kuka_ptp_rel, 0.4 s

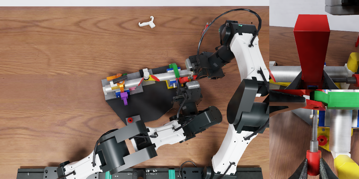R joints -5 124 103 -82 -22 -107, 372 -224 102, -16 39 -91, 98 18 -10, 15. L joints -68 132 83 14 -75 -34, 341 -152 120, 98 16 -14, 16 -99 0, 19. Camera 41 24 908, 32 0 -95, 0 -100 0

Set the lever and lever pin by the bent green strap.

R: PTP_REL {A1 0.18, A2 -0.05, A3 -0.07, A4 0.09, A5 -0.04, A6 0.18}
R: GRIP(0.0)
L: PTP_REL {A1 -0.07, A2 0.49, A3 1.80, A4 -3.97, A5 -0.61, A6 -2.38}
L: GRIP(0.0)
